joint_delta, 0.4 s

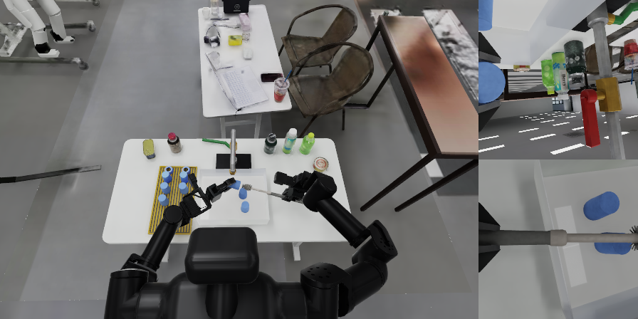R joints -34 -55 50 -101 -1 43 64, 443 -263 114, 6 32 -95, 98 -20 0, 15. L joints -11 17 -23 -82 96 35 -5, 493 -13 154, 57 -81 -12, -3 -17 99, 40. Camera -7 -29 1252, 49 -1 -87, -1 -100 1

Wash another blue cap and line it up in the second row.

R471563520474519576499485 L500500500500500500500482
